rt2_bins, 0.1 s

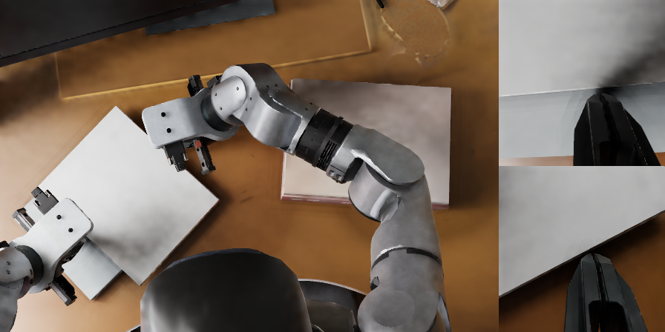R 269 56 28, -11 62 -78, 98 17 0, 0. L 167 190 27, 25 -38 -89, -83 -56 1, 0. Camera 77 -14 965, 16 -3 -99, -17 -99 0

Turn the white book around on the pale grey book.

0 126 126 130 128 127 126 255 130 129 129 126 129 124 255
